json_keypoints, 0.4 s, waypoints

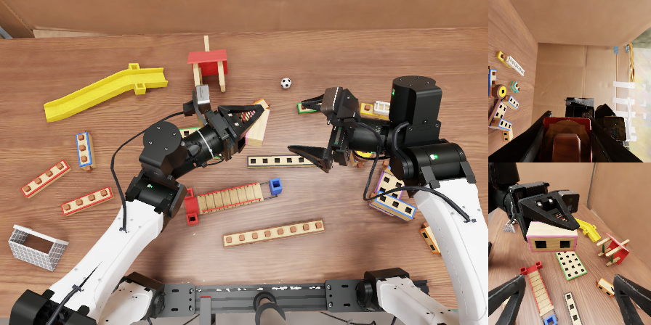R 295 -74 312, 33 88 -34, 94 -33 7, 84. L 322 6 307, 51 -86 -1, 1 0 100, 31. Camera 27 32 872, 34 0 -94, -2 -100 -1
{"right": {"points": [254.4, -180.0, 352.7, 245.9, -57.2, 308.8, 343.3, -91.6, 315.7]}, "left": {"points": [260.9, 108.9, 307.9, 322.6, 5.7, 332.6, 321.9, 5.7, 281.6]}}

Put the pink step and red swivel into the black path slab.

{"right": {"points": [250.0, -164.4, 351.2, 231.0, -39.6, 316.9, 331.2, -67.4, 317.7]}, "left": {"points": [260.8, 108.9, 308.0, 322.2, 5.8, 317.2, 321.9, 5.8, 297.2]}}
